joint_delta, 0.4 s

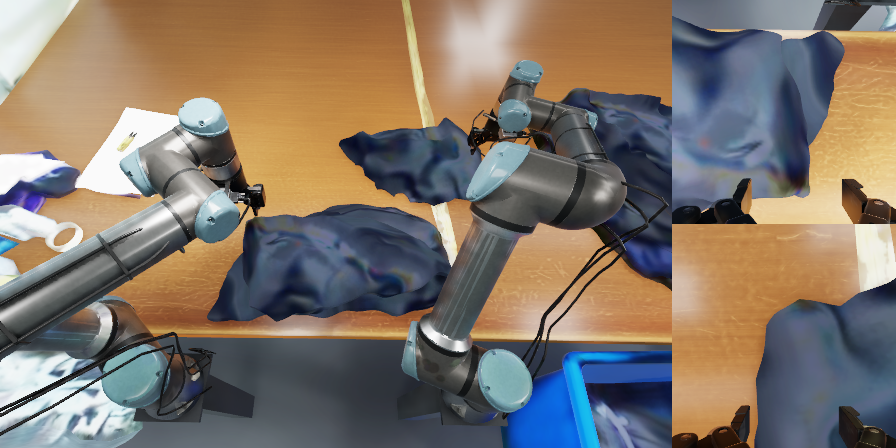R joints 68 -54 74 -110 -90 -19, 717 -524 124, 0 0 -100, 5 100 0, 74. L joints 47 -104 112 -98 -90 -44, 372 211 270, 1 1 -100, -1 100 1, 75. Camera -100 -21 1004, 51 -1 -86, 1 -100 1

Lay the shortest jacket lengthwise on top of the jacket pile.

R500500500500500500501 L494664328459522542500
